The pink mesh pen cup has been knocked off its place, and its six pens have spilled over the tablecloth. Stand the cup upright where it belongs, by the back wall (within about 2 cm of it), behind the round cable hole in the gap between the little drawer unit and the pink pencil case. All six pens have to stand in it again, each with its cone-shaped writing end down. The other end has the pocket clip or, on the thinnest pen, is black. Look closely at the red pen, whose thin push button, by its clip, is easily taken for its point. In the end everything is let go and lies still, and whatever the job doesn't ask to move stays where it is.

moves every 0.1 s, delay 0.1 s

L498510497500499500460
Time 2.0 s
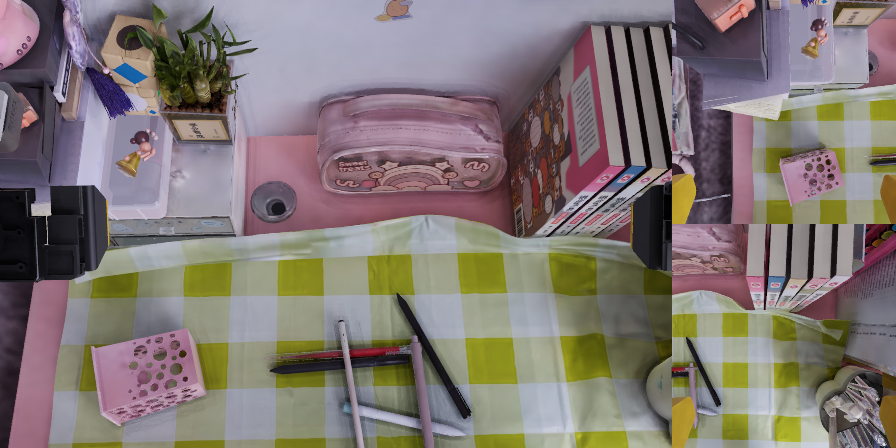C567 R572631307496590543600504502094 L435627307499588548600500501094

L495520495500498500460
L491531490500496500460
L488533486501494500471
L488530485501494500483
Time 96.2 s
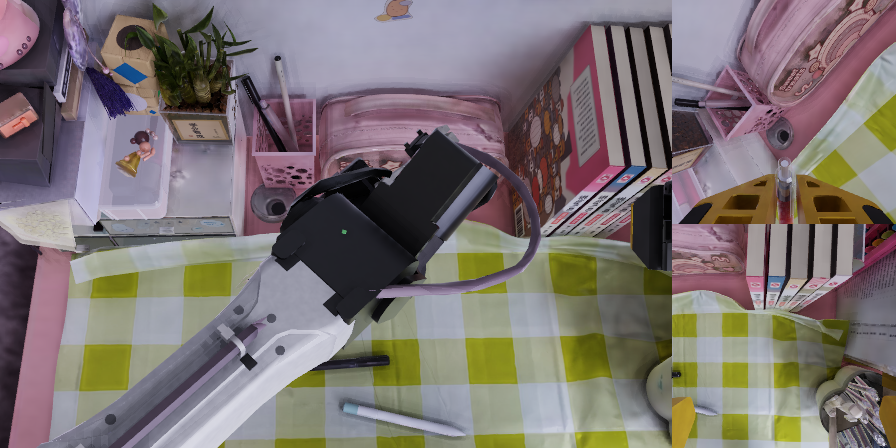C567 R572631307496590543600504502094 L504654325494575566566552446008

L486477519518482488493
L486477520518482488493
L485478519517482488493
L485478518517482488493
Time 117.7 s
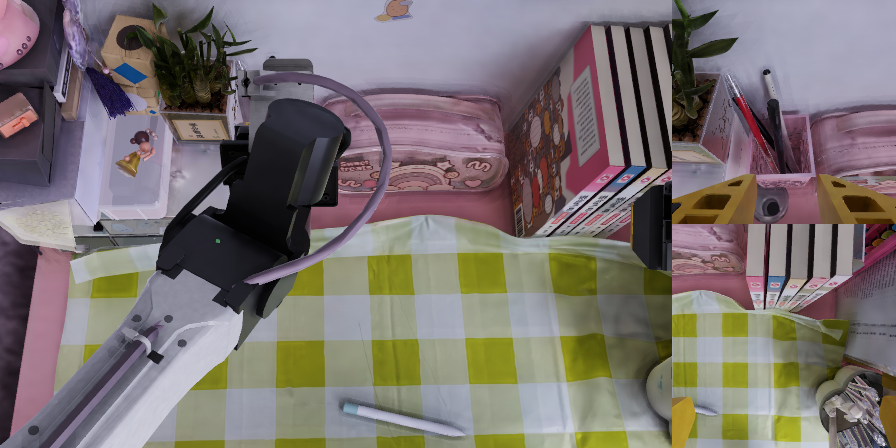C567 R572631307496590543600504502094 L484653342499555584600501500029

L501484492
L501483492501499499500
L501485492
L500486492501499499500
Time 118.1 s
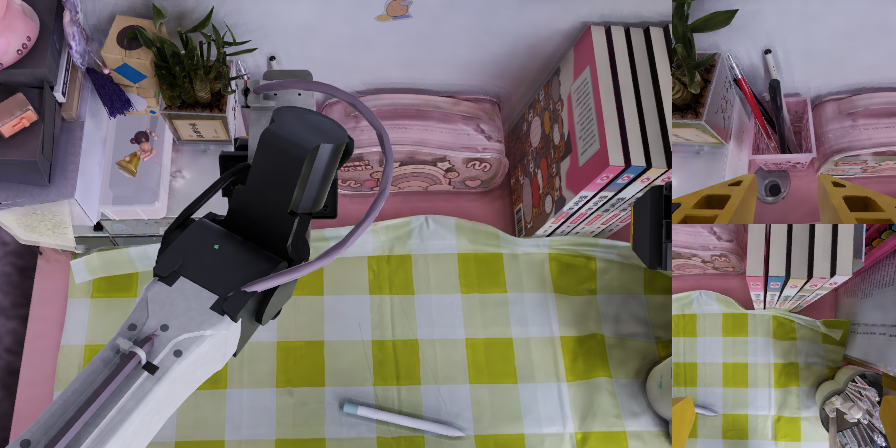C567 R572631307496590543600504502094 L484653339499559581600501501029

L500485495
L500485497
L500486500
L500486500
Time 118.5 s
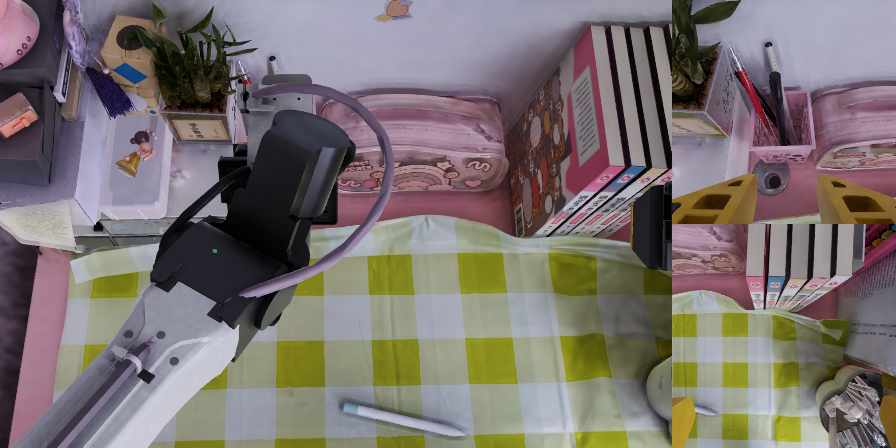C567 R572631307496590543600504502094 L484653337499560580600501501029

L500487501
L500491500
L500496500
hold
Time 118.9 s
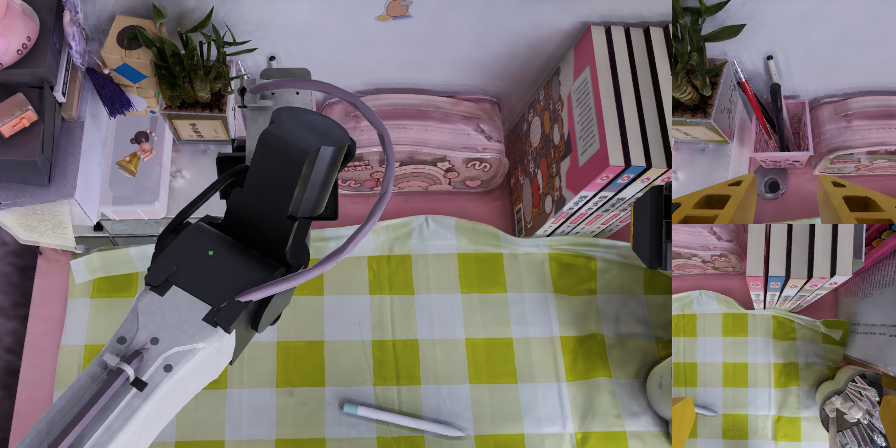C567 R572631307496590543600504502094 L484650337499557582600500501029

hold
hold
L501503490498499499505
L501504481496497498505
L501506473493493494500
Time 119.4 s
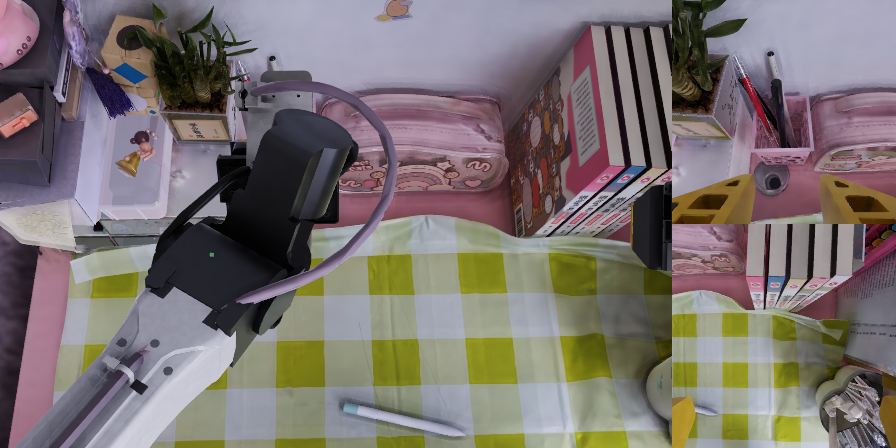C567 R572631307496590543600504502094 L484650335498559581600501502033

L500509470490488491500
L502512471487484488500
L504510475487482486500
L506511478488480484500
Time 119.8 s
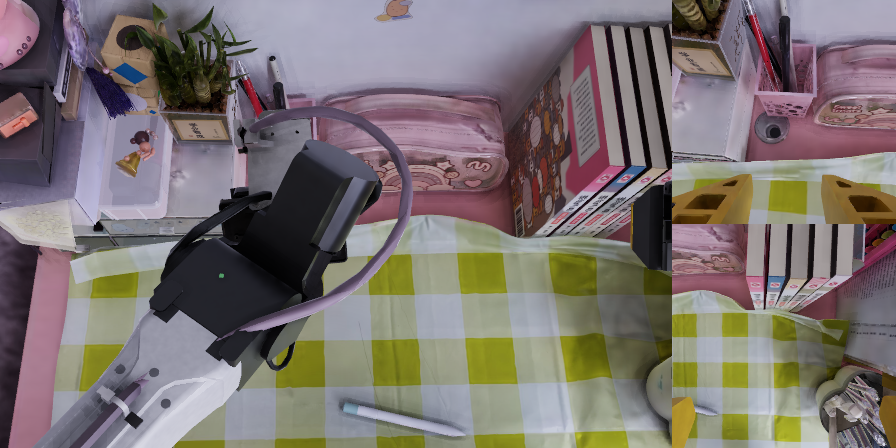C567 R572631307496590543600504502094 L485653324494571571599497511034

L507517479487480484500
L509523478485480484500
L511527477483481485500
L513528476483481484500
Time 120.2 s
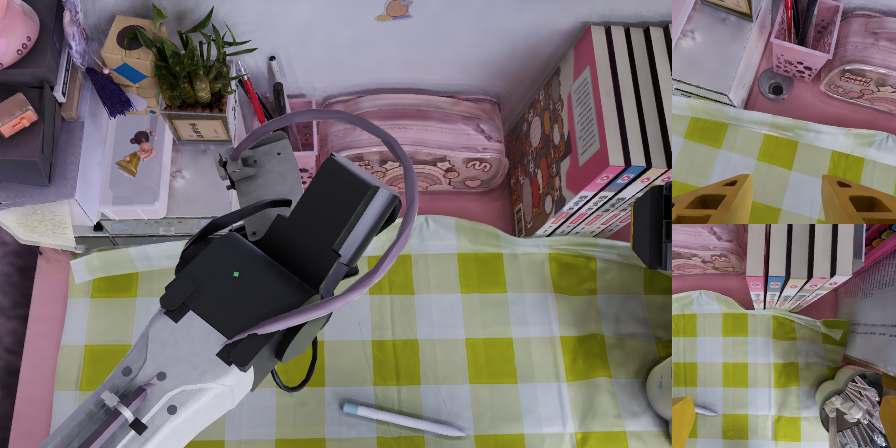C567 R572631307496590543600504502094 L485656315491580559594487531034

L514528476483482484500
L514529475482482485500
L514529475481482485500
L515530474480482485500
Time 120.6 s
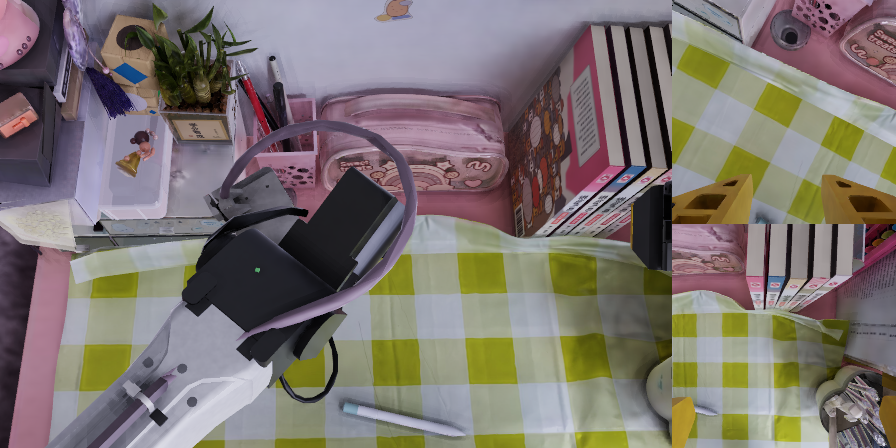C567 R572631307496590543600504502094 L487662307494590544585481550034

L515530473480482485500
L514532472479482486500
L513536470478482487500
L511540467476483488500
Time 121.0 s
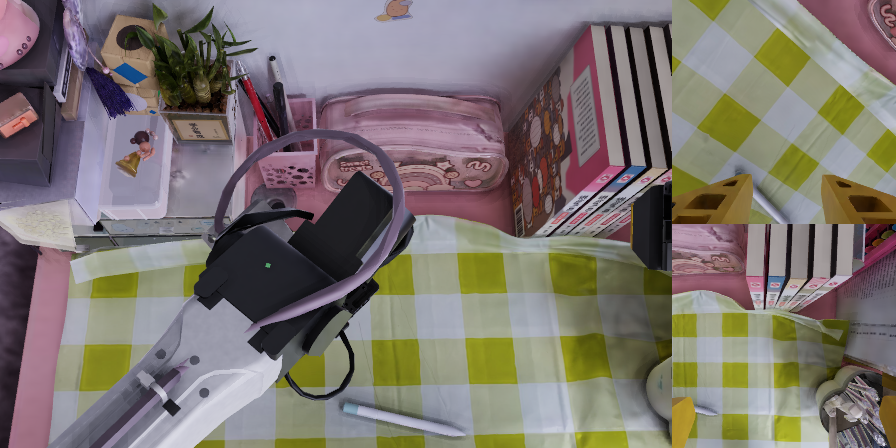C567 R572631307496590543600504502094 L492667300503595530571477567034

L509543466475483489500
L509542467475483489500
L510541468475483488500
L511540470475483488500
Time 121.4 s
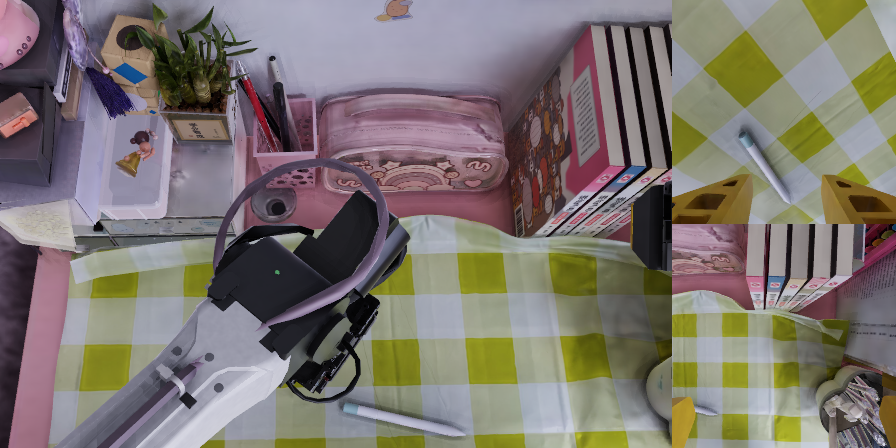C567 R572631307496590543600504502094 L495676292512598513557483581034

L509538472476483489500
L505532477480486492500
L503529480484489494500
L502527484487492496500
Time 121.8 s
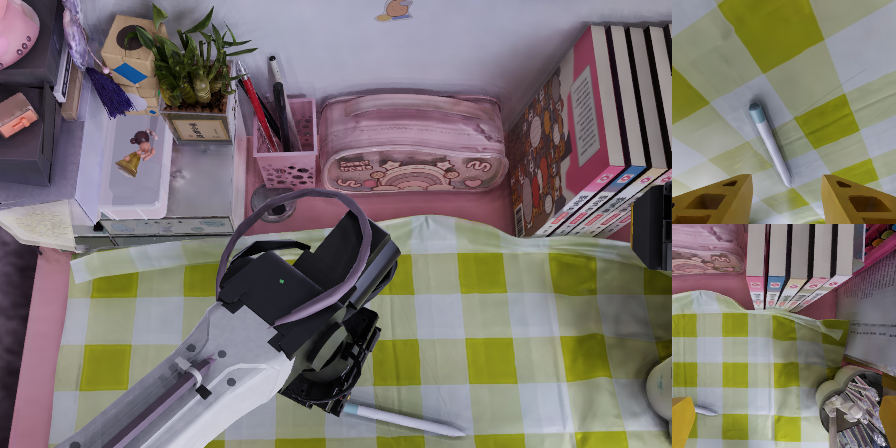C567 R572631307496590543600504502094 L499683285522598500544490590034

L500527485488494497500
L499526486489495498500
L498525486489495499500
L498524487490496500500
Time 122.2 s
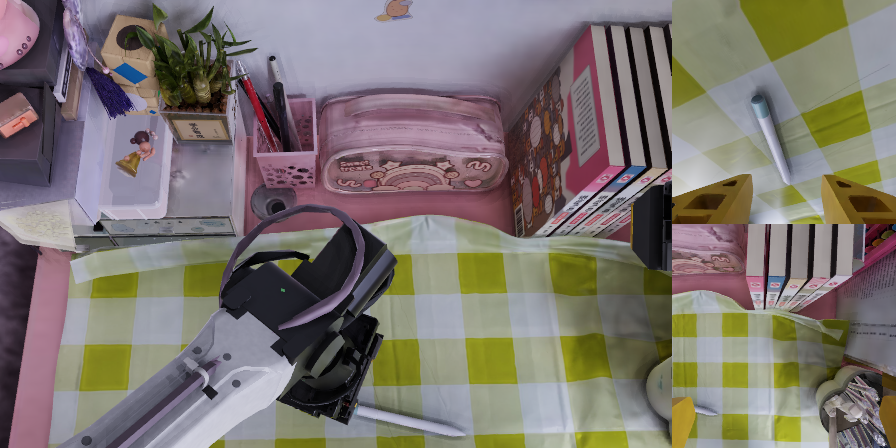C567 R572631307496590543600504502094 L501687284527596497539493592034

L498524487490496500500
L498523486490497500500
L497522486491497500500
L497519487492498500500
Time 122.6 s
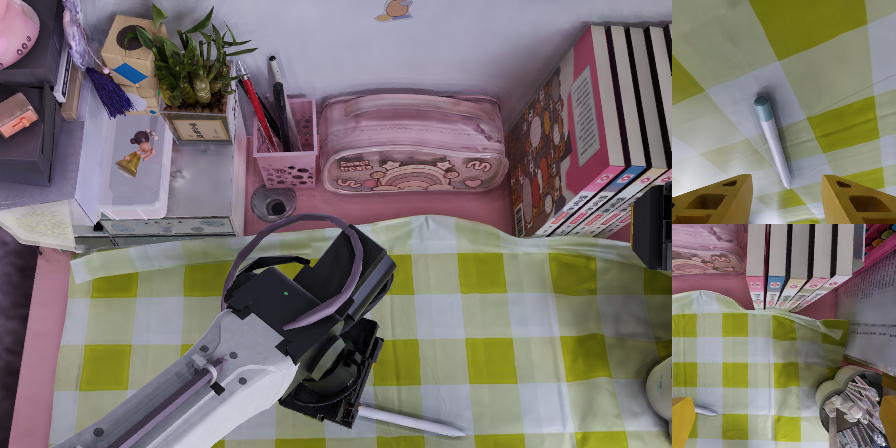C567 R572631307496590543600504502094 L502689283528596495536495593034

L496517488492499501500
L496515489493499501500
L496515490493499501500
L496515490493499501500
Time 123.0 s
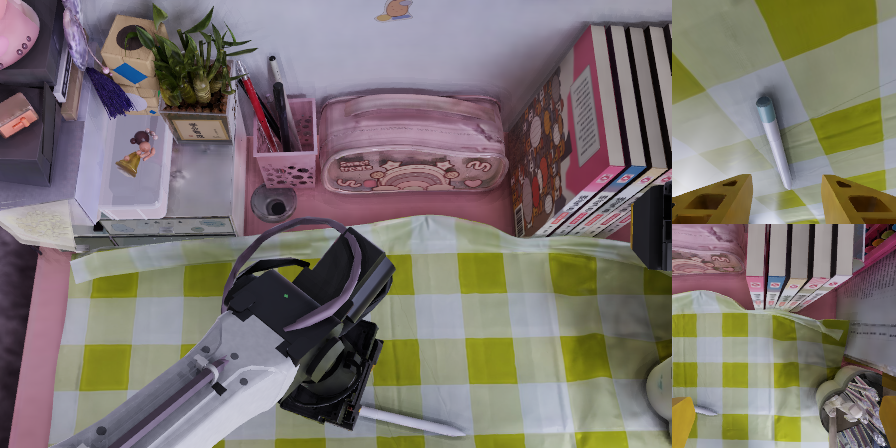C567 R572631307496590543600504502094 L502690282529596493535496594034

L496512491494500501500
L498507495497500500500
L499503499
hold
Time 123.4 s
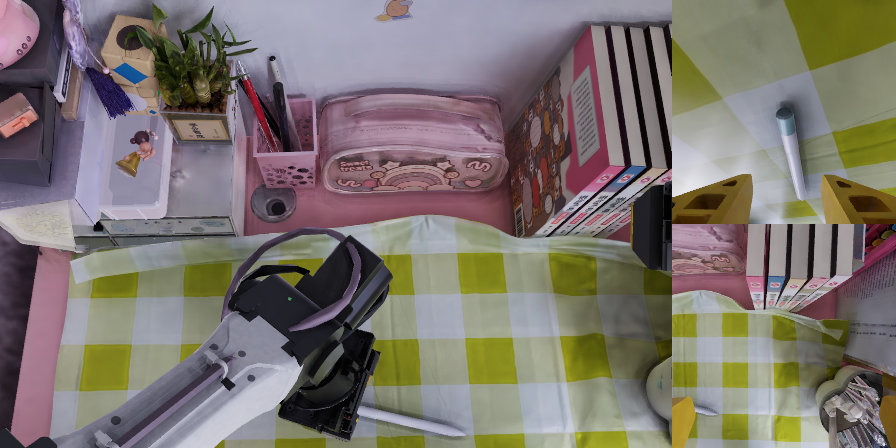C567 R572631307496590543600504502094 L501693279528595489535501594034

hold
hold
hold
hold
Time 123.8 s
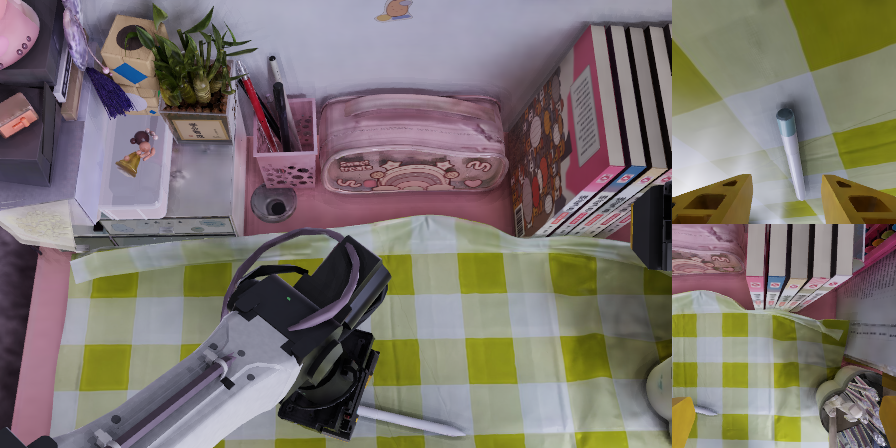C567 R572631307496590543600504502094 L501693279528595488534501594034

hold
L500514496499500503500
L501529491498501504500
L500528489497501505500
L501522490498500505500
L505516495
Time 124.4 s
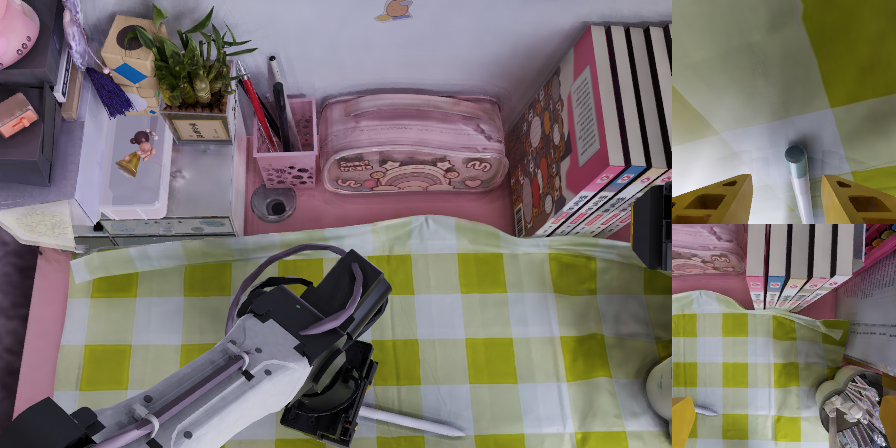C567 R572631307496590543600504502094 L501701278526595486534505594034

L505514496
L502512495
L501509496
L500511494499501502500
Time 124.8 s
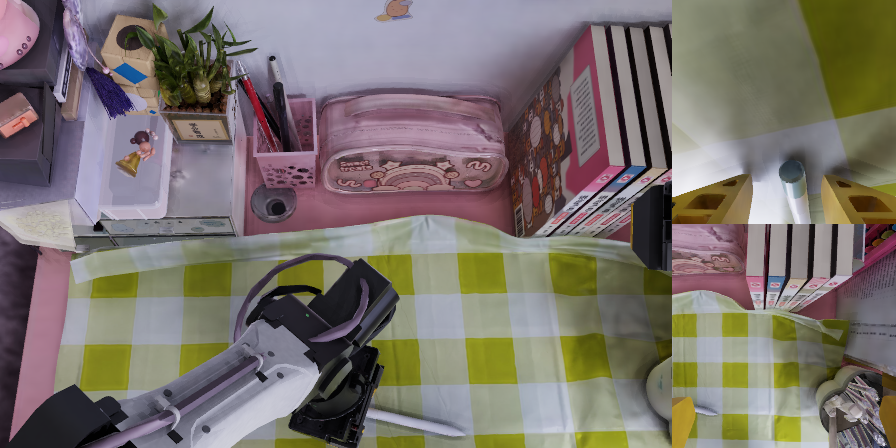C567 R572631307496590543600504502094 L503704278528595487534503594034

L499512493499501503500
L498513492498501504500
L497513491498501504500
L496513491498501505500
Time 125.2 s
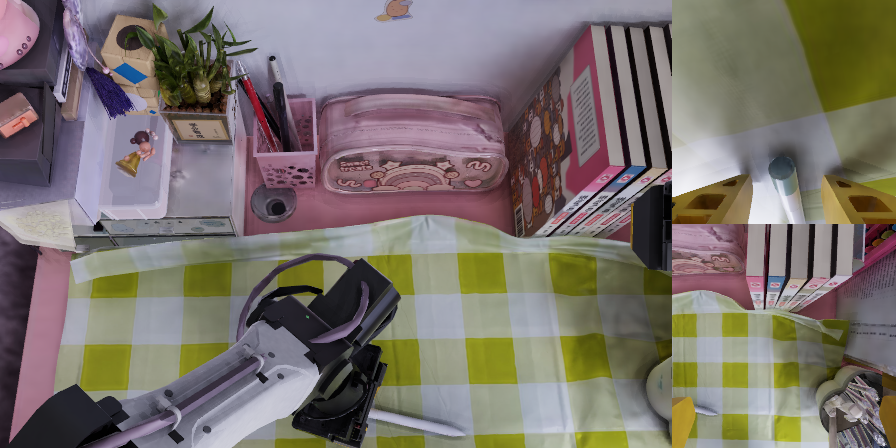C567 R572631307496590543600504502094 L504704278529595488534502594034

L498506496499500503500
L500500501500499502500
L500500500500499502466
L500500500500500502466
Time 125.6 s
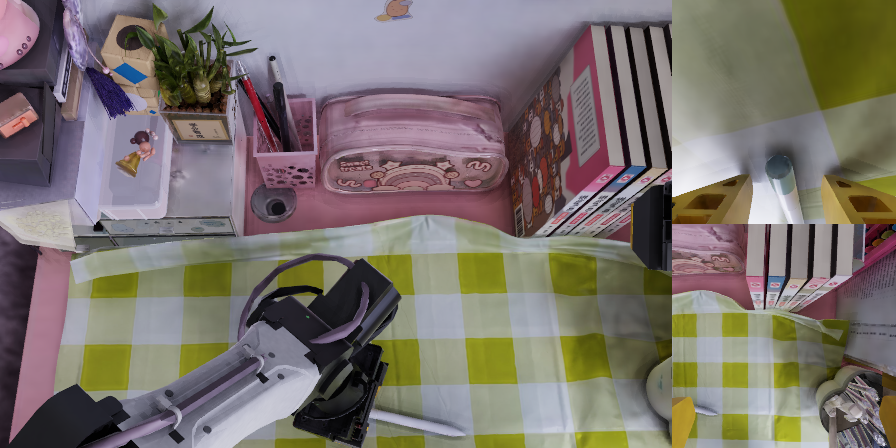C567 R572631307496590543600504502094 L504704279530595488534501594023

L500500500500500502489
L501500500501500502492
L501500500501500502492
L501500500500500502492
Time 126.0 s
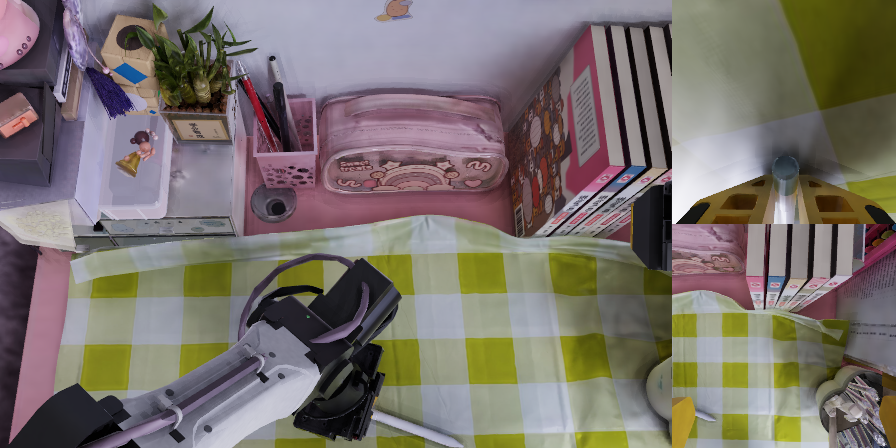C567 R572631307496590543600504502094 L504704279530595488533501594009

L501489501
L501479501
L502464505503501500492
L506450510506501498492
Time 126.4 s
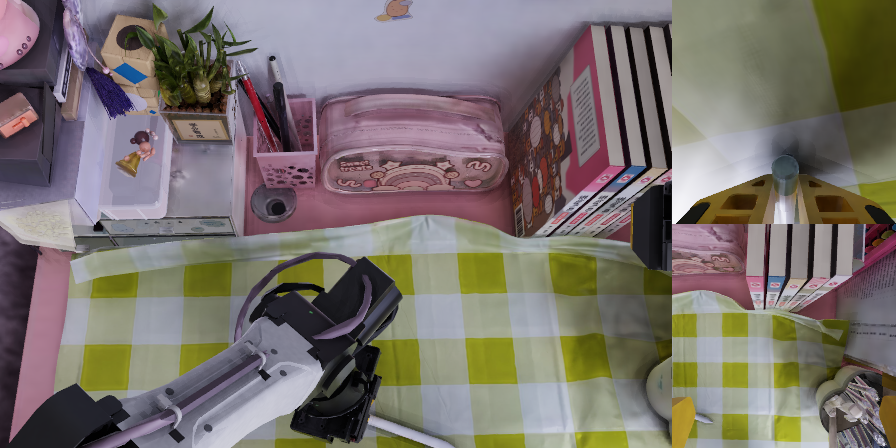C567 R572631307496590543600504502094 L502703277525596484532507594009

L509449516509502498492
L508457519510503499492
L506473513508503499492
L504483508506502498492
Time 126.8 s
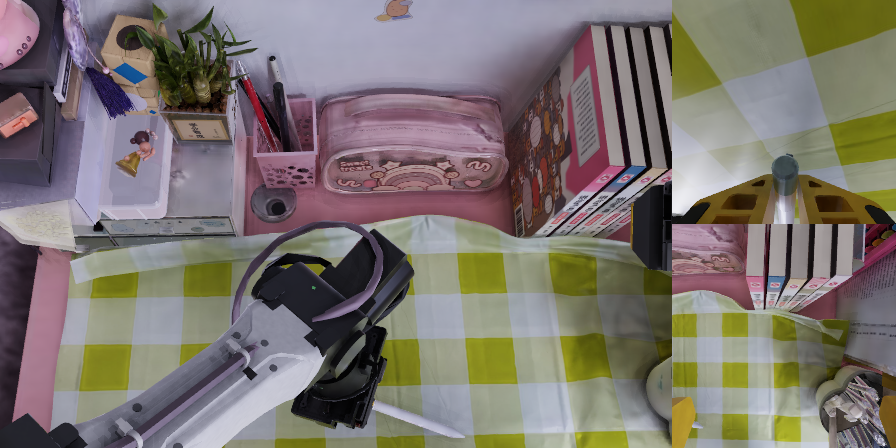C567 R572631307496590543600504502094 L503691280523597488532505595009

L504487505504502497492
L504487504504502497492
L505487504504502497492
L505487504504502497492
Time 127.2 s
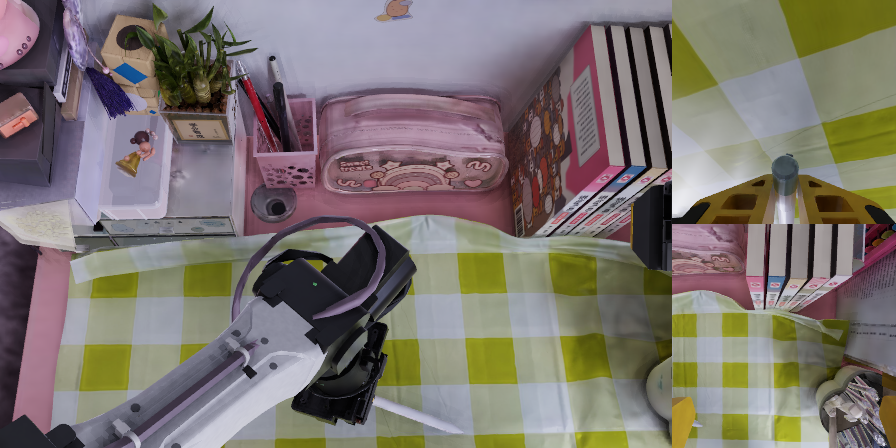C567 R572631307496590543600504502094 L503690281522597489533504594009

L504489503504502497492
L503492501502502498492
L502496500
hold
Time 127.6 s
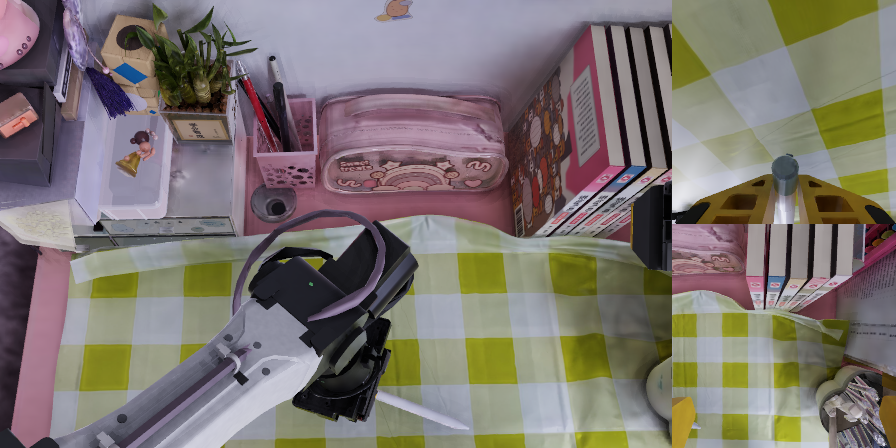C567 R572631307496590543600504502094 L504688282524597491534500594009

hold
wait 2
L500494506502501504492
L500488512505503509492
L499481522510505514492
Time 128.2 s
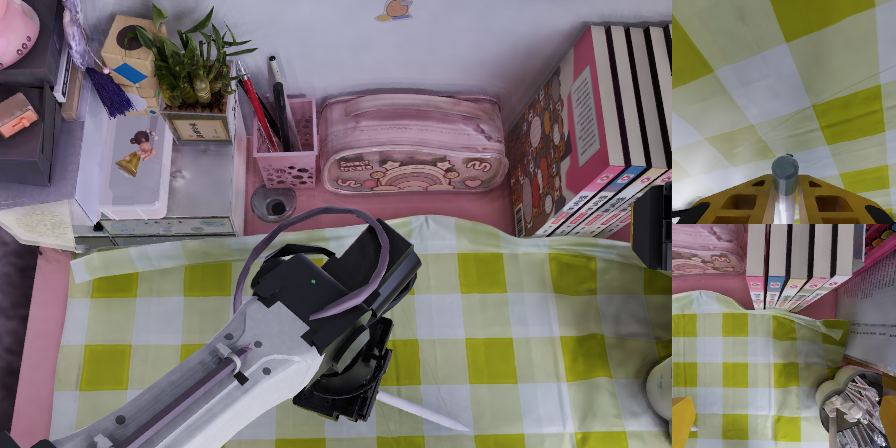C567 R572631307496590543600504502094 L504685282522597492535500594009

L494481528512506519492
L490482533514506522492
L489482537515506523492
L488482539516506523492
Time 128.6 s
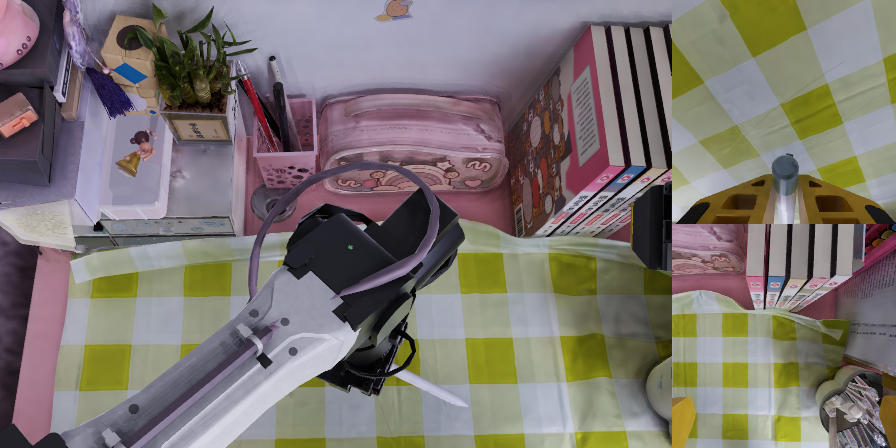C567 R572631307496590543600504502094 L504675289506600502542496591009

L487483540516506523492
L487483541516507524492
L487483541516507525492
L487483542516507525492
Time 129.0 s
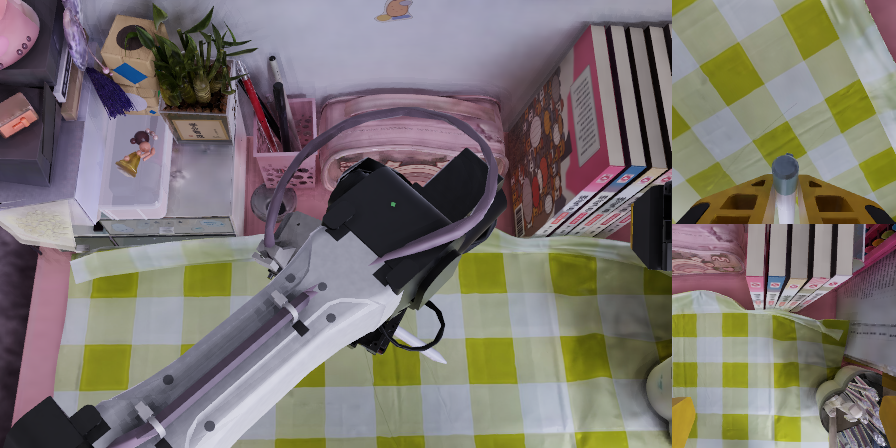C567 R572631307496590543600504502094 L501666300486598517549492587009

L486483543516507525492
L484483544515506525492
L481484545515505525492
L483491535511503520492
